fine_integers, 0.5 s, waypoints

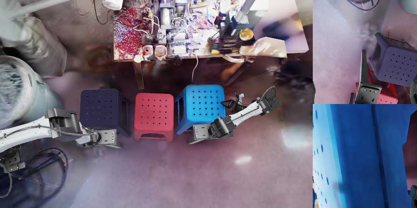R 212 -510 -292, 42 72 -55, -16 -54 -83, 98. L -66 556 235, -3 12 -99, 97 26 0, 98. Camera -117 11 1087, 26 -2 -97, -6 -100 1
21174,-51012,-29168,-21376,4239,-3851,9820,-6579,55571,23451,-18517,-24133,-1135,9820

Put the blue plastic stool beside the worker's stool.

22790,-47702,-31308,-19554,4665,-3437,9820,-6578,55571,23451,-18517,-24133,-1136,9820
